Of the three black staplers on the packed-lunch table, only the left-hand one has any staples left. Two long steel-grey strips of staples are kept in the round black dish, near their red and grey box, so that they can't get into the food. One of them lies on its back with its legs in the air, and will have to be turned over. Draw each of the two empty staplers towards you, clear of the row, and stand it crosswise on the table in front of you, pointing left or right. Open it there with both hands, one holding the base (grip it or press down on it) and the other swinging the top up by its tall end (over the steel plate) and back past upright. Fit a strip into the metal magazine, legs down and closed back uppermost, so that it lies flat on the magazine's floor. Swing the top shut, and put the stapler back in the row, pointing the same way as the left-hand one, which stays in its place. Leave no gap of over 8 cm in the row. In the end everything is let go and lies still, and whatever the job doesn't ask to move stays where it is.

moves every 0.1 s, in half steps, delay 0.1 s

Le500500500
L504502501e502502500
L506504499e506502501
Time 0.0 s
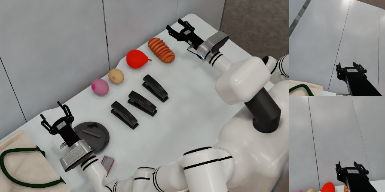C556 R524811549431490572569519569064e598778464 L420801444440474576580473554063e498780368

L510506499e508504501
L512510498e512506502
L516514498498500502500e516508502
L519518496e518508502
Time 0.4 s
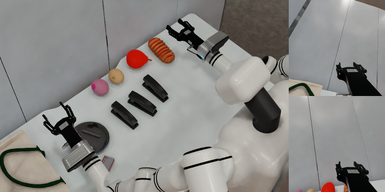C556 R524811549431490572569519569064e598778464 L422803444440474576580474555063e499781368

L519522494496498499500e522510505
L519526492e527512508
L523536493494500497500e519508507
L525534495494500497500e519506509
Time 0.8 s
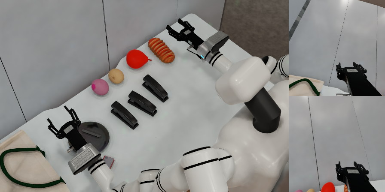C556 R524811549431490572569519569064e598778464 L426808442439477576579475556063e502782367

L521534491494498497500e525508511
L525538493495500495500e526508514
L525536493495500493500e524506515
L523532495495500495500e526506520
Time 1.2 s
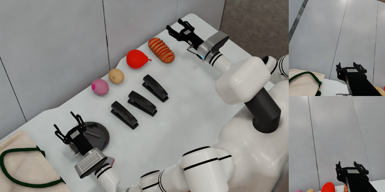C556 R524811549431490572569519569064e598778464 L430814441438481576578476558063e504783367

L521528497495500495500e522504519
L517522496e516502518
L514514500e508500515
L508506503e506498513
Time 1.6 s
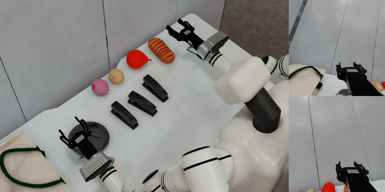C556 R524811549431490572569519569064e598778464 L433819440437484576577475559063e507784367

Le506498515
L496500497e510498517
Le512498520
Le511498522
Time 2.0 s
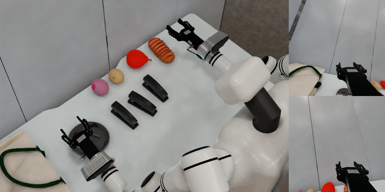C556 R524811549431490572569519569064e598778465 L434819440437485576577475558063e506784366

hold
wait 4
R499504490498500498484 L504502499496504499485
R498508482497498496484 L510506497494506501485
R499514464493496489490 L526510501486514502491
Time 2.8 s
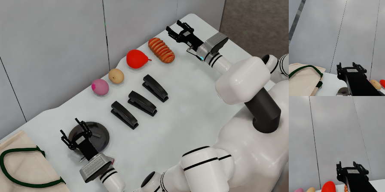C556 R522813546430493571569518570050e601776468 L433820438438486577578477558050e507784369

R504514454492496487500 L543516508478522499500e516484563
R503520446490496487500 L544518504476522501500
R501524444490496485500 L552520515478528499500
R502520456492496487500 L537510513484522500500
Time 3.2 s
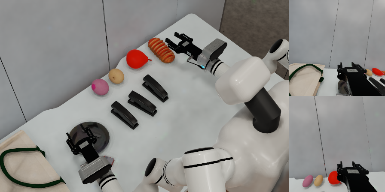C556 R521817535427503569568514572048e609771477 L439823437448498586585484551049e509782377

R500520454492496487500 L528512502484518502500
R499526443492496485500 L534514500482520502500
R497524447491496489500 L528512500484516500500
R497524449492496487500 L528512502484518502500
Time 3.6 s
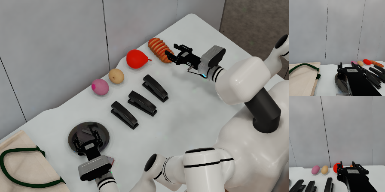C556 R520822523426516565567511573048e613769479 L445827436461511591591491540049e508780380

R495526443490494485500 L534514500482522502500e484486514
R495522447492496487500 L527512497484516500500e480484514
R497522449492496487500 L522508499484516502500
R494526439490496485500 L528512500482520502500
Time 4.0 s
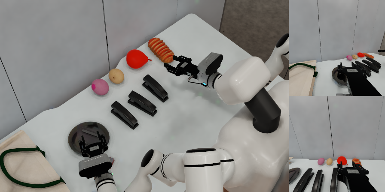C556 R520827512426527562566507575048e614768479 L452830435473523594596496529049e506778382

R493522445492494487500 L525510497484518500500
R491522442491494489500 L525510497484516502500
R492526436492494485500 L529514496482518502500e484482516
R492522440489496489500 L528512500486518500500e480480517
